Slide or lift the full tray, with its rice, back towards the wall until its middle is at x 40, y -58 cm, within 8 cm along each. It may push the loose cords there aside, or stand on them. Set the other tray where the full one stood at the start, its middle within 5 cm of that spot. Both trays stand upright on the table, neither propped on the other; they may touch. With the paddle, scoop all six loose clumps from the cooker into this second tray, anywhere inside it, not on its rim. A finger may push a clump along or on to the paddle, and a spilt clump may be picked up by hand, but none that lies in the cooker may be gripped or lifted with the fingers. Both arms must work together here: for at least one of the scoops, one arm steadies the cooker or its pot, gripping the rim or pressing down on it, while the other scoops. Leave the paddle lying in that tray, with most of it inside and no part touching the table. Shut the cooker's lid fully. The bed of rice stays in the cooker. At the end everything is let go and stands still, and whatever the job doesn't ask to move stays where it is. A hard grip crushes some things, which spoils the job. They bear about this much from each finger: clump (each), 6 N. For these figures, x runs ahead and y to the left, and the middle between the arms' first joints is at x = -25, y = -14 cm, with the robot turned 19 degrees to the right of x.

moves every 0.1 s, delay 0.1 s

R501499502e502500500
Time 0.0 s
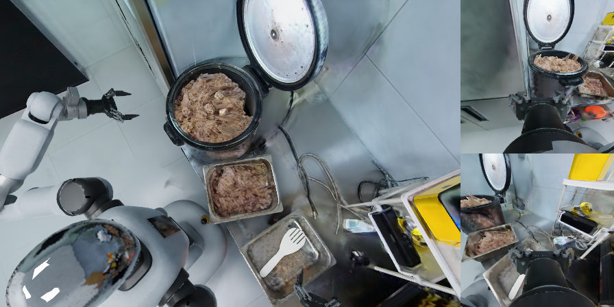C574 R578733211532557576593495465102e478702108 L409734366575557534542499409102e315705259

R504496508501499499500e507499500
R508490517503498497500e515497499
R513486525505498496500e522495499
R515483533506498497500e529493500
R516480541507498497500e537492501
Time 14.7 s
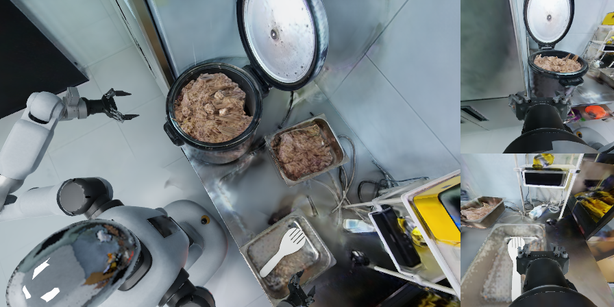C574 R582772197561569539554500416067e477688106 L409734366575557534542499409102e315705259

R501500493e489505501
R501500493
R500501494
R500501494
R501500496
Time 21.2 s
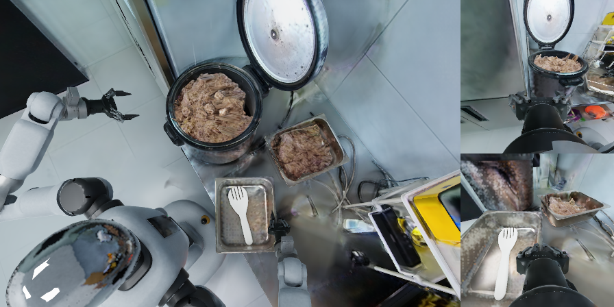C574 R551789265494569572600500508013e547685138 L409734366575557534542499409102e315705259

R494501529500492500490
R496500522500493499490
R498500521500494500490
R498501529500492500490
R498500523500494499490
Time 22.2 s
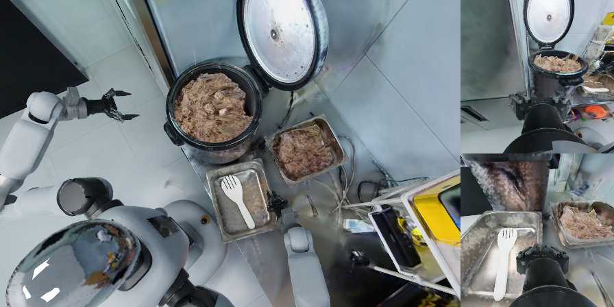C574 R547790288479569569596500530013e562681164 L409734366575557534542499409102e315705259

R503501514500497500490
R503501509
R503501507500499499490
R502501506
R502501506500499500490
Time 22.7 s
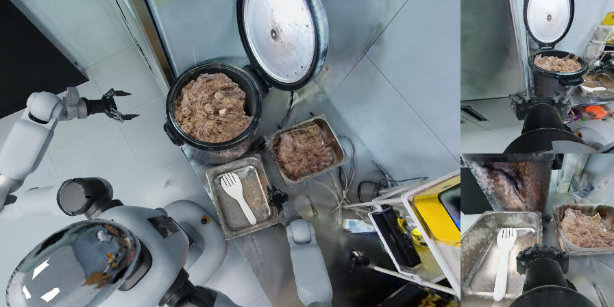C574 R546790293476569568594500534013e564681171 L409734366575557534542499409102e315705259

R503502506
R503501506
R503501505500499500490
R503502504e502496509
R503502502e501496507
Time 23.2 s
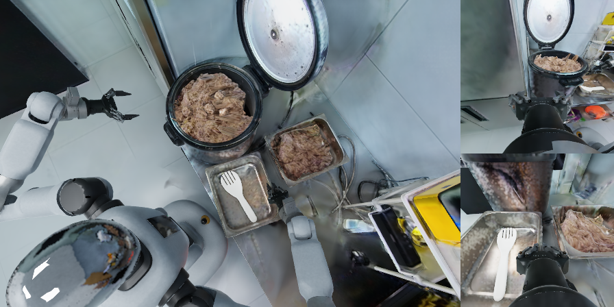C574 R546790296474569568593500536013e565681174 L409734366575557534542499409102e315705259

R503502500
R503502499
R503502499
R503502499
R503501499
R503501499
R503502499
R503501499
R502501499
R502501499
R502501499
R502501499
R502501499
R502501499
R501501499
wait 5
R500501499500500500514
R501501499500500500510
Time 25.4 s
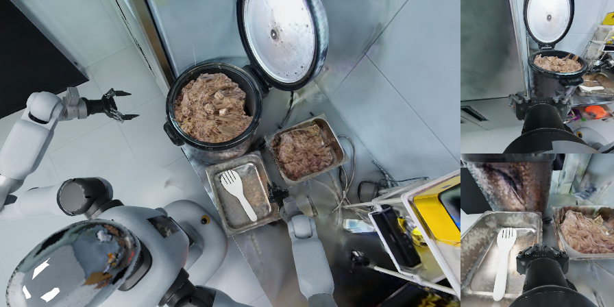C574 R547790296474569568593500536014e565680176 L409734366575557534542499409102e315705259

R500501499500500500507
R495498501
R495497501
R495497502
R497498502501499500523
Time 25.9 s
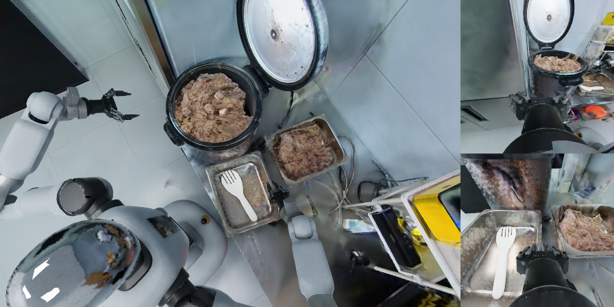C574 R548791296475569568594500535023e565680176 L409734366575557534542499409102e315705259

R498499501501499500523
R498500500500500500516
hold
hold
hold
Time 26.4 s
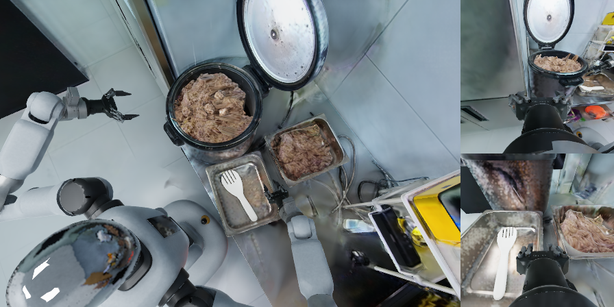C574 R547790296474569568593500536045e565680175 L409734366575557534542499409102e315705259

hold
R499483500500500500508
R497467499500500500508
R489465496501500500508
R480473491
R471487486
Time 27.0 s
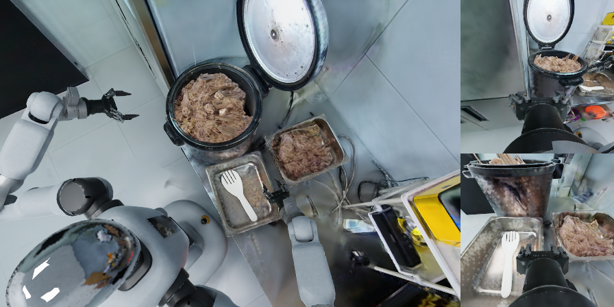C574 R544780295475569568594499535054e563677169 L409734366575557534542499409102e315705259

R467496484
R474501487
R475506488499497501500
R473512486499495500500
R478512487499496500500
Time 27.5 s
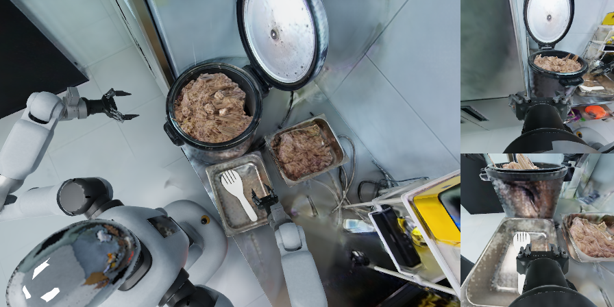C574 R532779289473569567593499538055e561677163 L409734366575557534542499409102e315705259

R481517488498495500500
R482520490498494499500
R481522489497494500500
R489513494498497500500
R492511495499498500506
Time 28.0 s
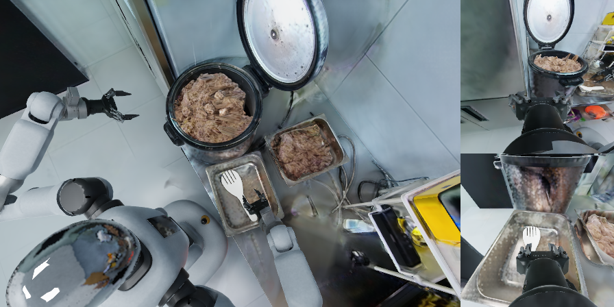C574 R522786284468571563589499546055e563678166 L409734366575557534542499409102e315705259

R492512495499497500506
R491513493498497500500
R493511495499497499500
R494509496
R495507496499498500500
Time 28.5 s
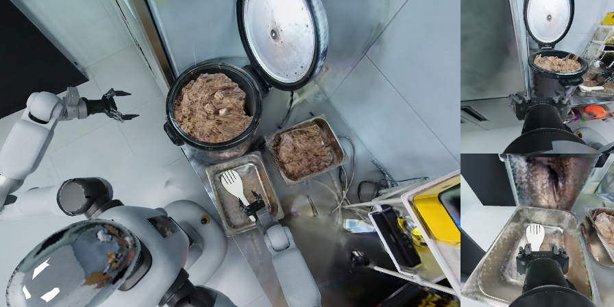C574 R519791282466572561587499550060e564679169 L409734366575557534542499409102e315705259

R496506496
R497506497
R496507497499498500500
R496506497
R497505497
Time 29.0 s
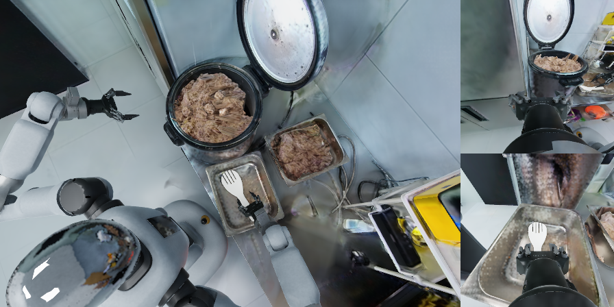C574 R517793281465572560586499552060e564680170 L409734366575557534542499409102e315705259

R498504497
R499503498
R500502499
R500502499
hold
hold
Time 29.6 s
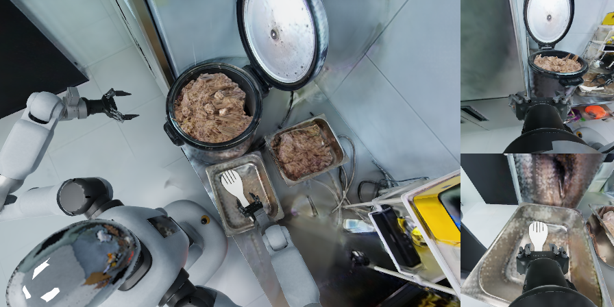C574 R517794281464572559585499552060e564680171 L409734366575557534542499409102e315705259

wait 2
R499504499 L505497499500500500481
R499507498 L510493498500500500481
R499509497 L513490497500501500486e495480504
R499509497 L513490497e494473503
R499507498 L508496497
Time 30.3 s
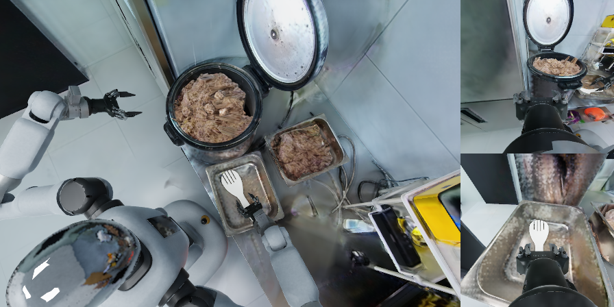C574 R516797280464572559585499552060e564681172 L412731365575556534543498410083e314701260

R500506499499500500493 L509495496501500500480
R500506499500500500493 L511493497500500500480e497479502
R500507499500500500495 L513491496500501500487e496472504
R500508498e502497510 L512494496
R500505500e502495511 L509496497
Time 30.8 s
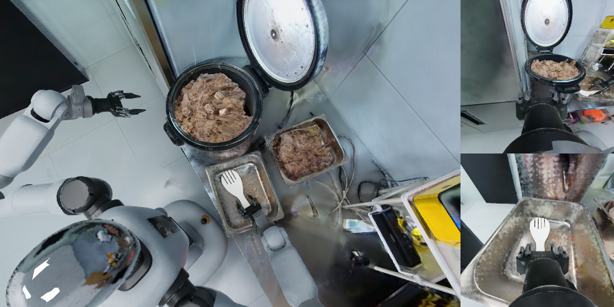C574 R516800279464572559585500552054e565682173 L417728364575556534543498410064e313692262

R501504500 L510497497500501501481e499485505
R501504501 L512496496500502501481e498482508
R501505500 L515497495500503501487
R500506499 L514497496500502501500
R501504500500500500460 L514499495500503502484
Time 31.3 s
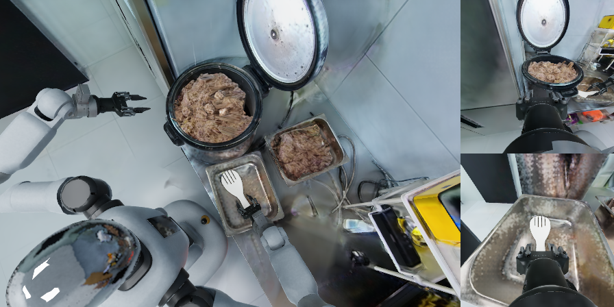C574 R516803279464572559585500553054e566682177 L423726362575558532540499408046e312687267

R500501500500500500460e501495507 L515500495500504502485e500490515
R500500500500500500460e501494507 L515502496500505502490e500490517
R500499500500500500464 L514502496500505502500
R500499500500500500464 L509501498
R500499500500500500464 L508502499499502501484
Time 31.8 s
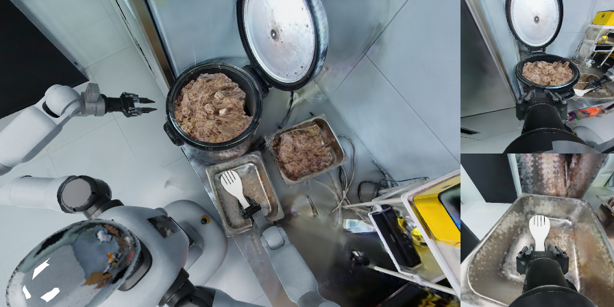C574 R516803279464572559585500553036e566681179 L430727361575560527534500406031e312685273

L509502497499503502484
L510502497500503502489
L509502498500503501500
Re501496506 L509503498500503501500
Re501495506 L507503499500503501500
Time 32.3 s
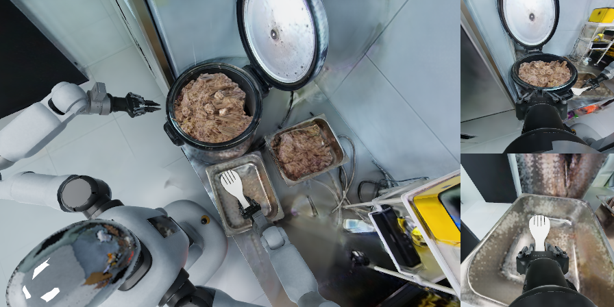C574 R516803279464572559585500552036e566681179 L435727359575561523529500404016e313685279

L505502499
L505501499500501501484
L505502498499502501484
L506501497499502501492
L504501500500501501500
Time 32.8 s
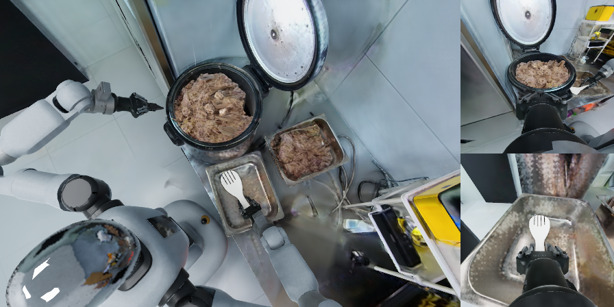C574 R516803279464572559585500553036e566680180 L437728358575563520526500403000e313684283

L505501499500502501500
L505502499
L504501500
L504501499500501501500
L505502498
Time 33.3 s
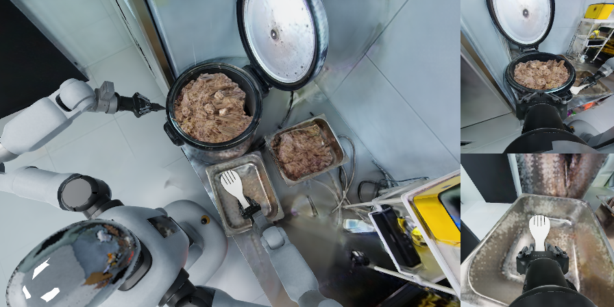C574 R516803279464572559585500553036e566680180 L440729358575564519524500403000e314684286

L505502499500502501500
L504502498
L504501499500502501500
Re501497505 L504501499
Re501497505 L502501500
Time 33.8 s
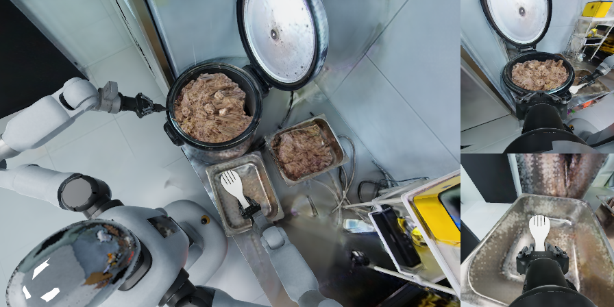C574 R516803279464572559585500552036e566680180 L442729357575565516521501402000e315684289

hold
hold
hold
R500487501
R500473501499500499490
R501459503498499499490
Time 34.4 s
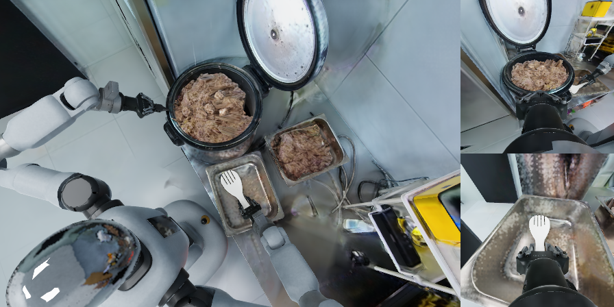C574 R516800279464573558585500553036e566677179 L442729357575565516521501402000e315684290

R501453502498498499490
R504447504498497497490
R503445503496497497490
R503441505497498496490
R503441505497498496490
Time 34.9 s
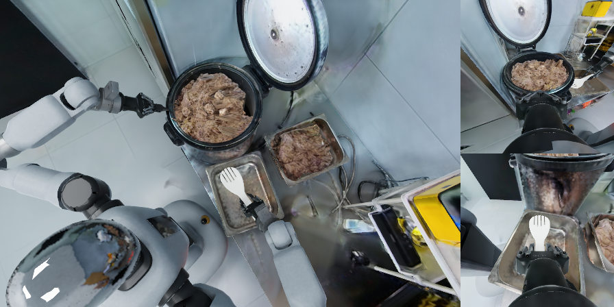C574 R517776279465579551583501556036e561663170 L442729357575565516521500402000e315684290

R501441505497498497490e485467490
R502441506497498496490e484464495
R502443504496498495490
R502443504497498495490
R502443505497498496490
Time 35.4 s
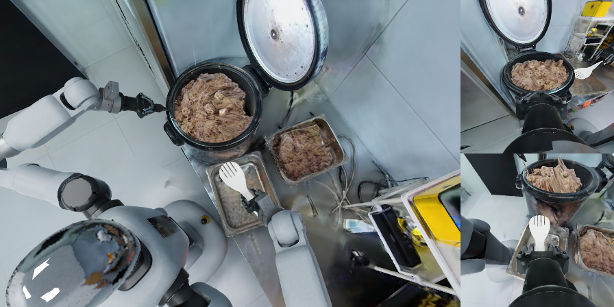C574 R517745279468585542581501559036e552645166 L442729357575565516521500402000e315684290

R504443506497499496490e470449506
R509449514497499495490e467444518
R516458518496499494490
R518471525497500496490
R519481531498500497490e480468540
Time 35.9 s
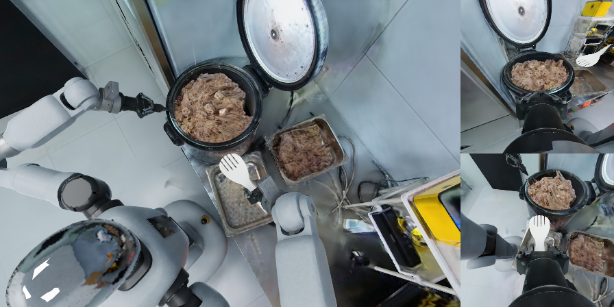C574 R519723285472589536580501561036e542628172 L442729357575565516521500402000e315684290

R517489528e479469541
R521492528498500497490
R521493531498499497490
R519494531498499497490
R513495522e487489530
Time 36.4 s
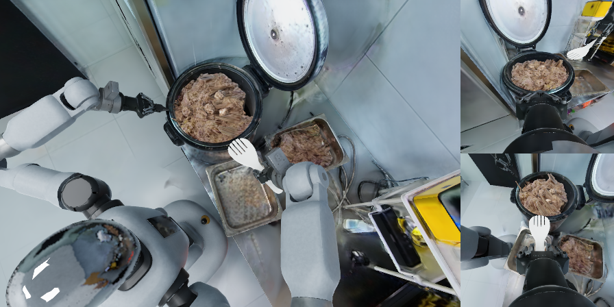C574 R527718299475591532579500562036e536618191 L442729357575565516521500402000e315684290

R511495518e485489526
R513496515498500498490
R511496516
R509498514
R507498511
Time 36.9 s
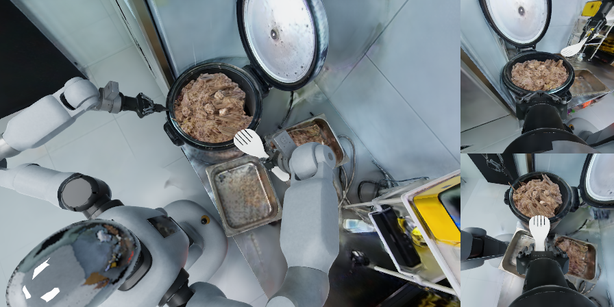C574 R532716308476592530578500562036e532615202 L442729357574565516521500402000e315684290

R505498509499499499490e495498512
R504498507e494498511
R504499506
R504499505
R503499505
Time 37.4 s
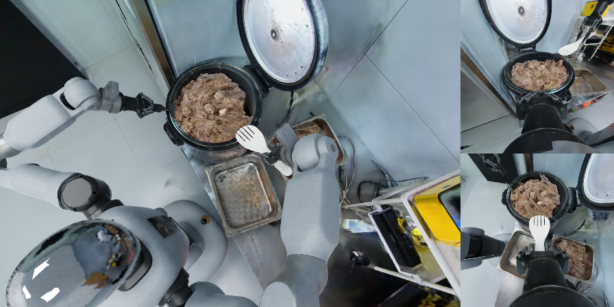C574 R534716311477593529578500563036e531615207 L442729357574565516521500402000e315684290

R504499505
R503499505
R502499503
hold
hold
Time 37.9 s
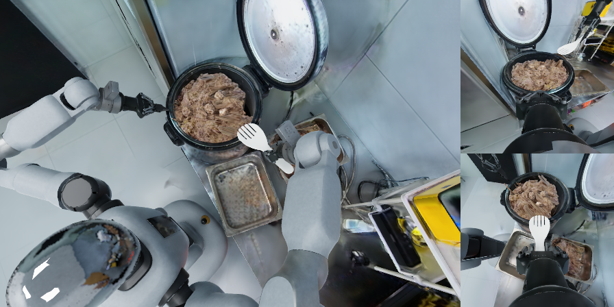C574 R535715313477593529578500563036e531616209 L442729357574565516521500402000e315684290

hold
R497500506499500499490 L500502500
R495501511498501498490 L501504500
R493501514498501498490 L501505500
R494501514498501498490 L501505499
R495501512 L501504499
R494501513498501499490 L501504499
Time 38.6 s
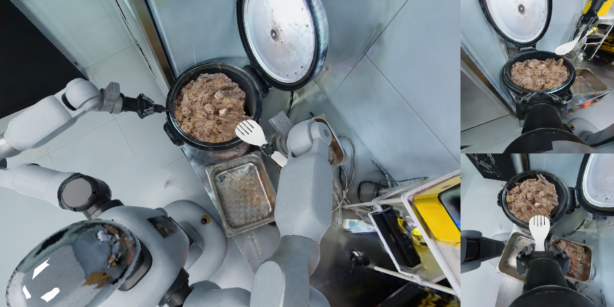C574 R532716318480594526578500562036e528615216 L442731358574565516521500402000e315684290

R495501513 L501504499e500506501
R494500513498501498490 L501504499e500507501
R496500510 L501502498
R494500510 L501502499
R496501509499501499490 L501501499
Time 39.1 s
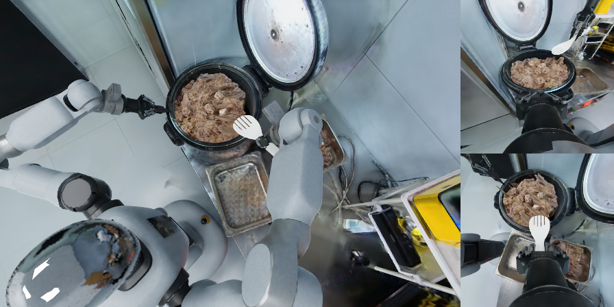C574 R530716324482596523579500561036e525616222 L442734358574565516521500402000e315685290

R496501508 L501501499
R496500508499501499490
R498500507 L501501499
R497500507499500499490e501504507
R497501505
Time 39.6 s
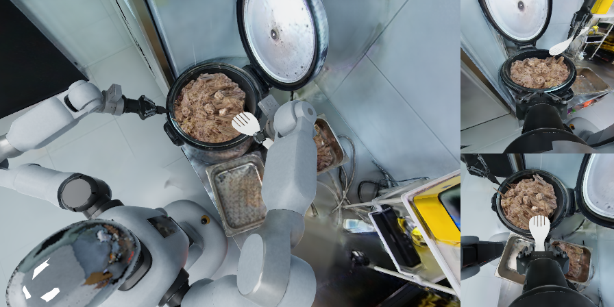C574 R528717327484596522580500560036e523616226 L443734358574565516521500402000e315685290

R496500506 L501500500
R498500505499501500490 L501501500
R498500505
R497500505
R497500504499500499490 L500501499
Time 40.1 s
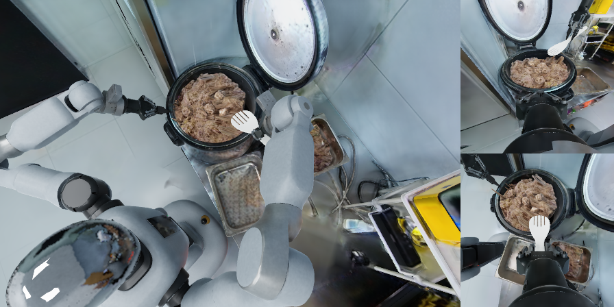C574 R527717329485597521581500559036e523618229 L443735358574565516521500402000e315685290

R497500504
R498501505
R499501504 L500501500
R498500503 L500503500
L500505500
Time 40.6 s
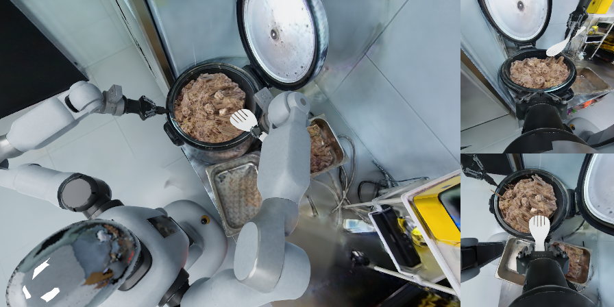C574 R526717331486597520581500559036e522618231 L443735358575565516521501402000e315685290

L499505500
L498505499
L498505499
L498505499e500504501
L498505499
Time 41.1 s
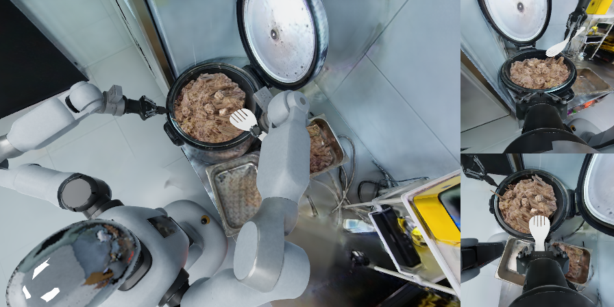C574 R526717332486597520581500559036e522618232 L443735358575564517521501402000e315685290

L498505499
L498505499
L498505499
L497505499
L497505499
L498505499
L498505499
L497505499
L497505499
R499509502498501498490 L498505499
R497517505496501497490 L498505499
R495521506496500498490 L497505499
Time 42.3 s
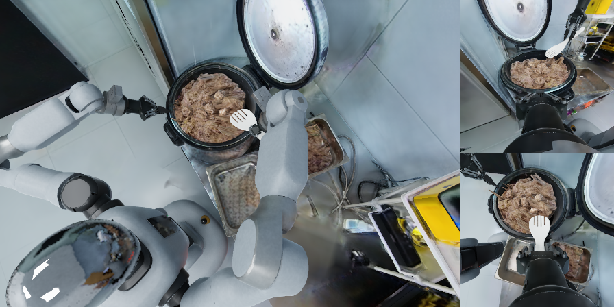C574 R525719332487598518581500559036e521619233 L443735358575564517521501402000e315686290

R498518507498500498490 L497505499
R499515508 L498505499
R495512509501500500490 L498505499
R495510509502499501490 L497505499
R495509509503499501490 L498505499
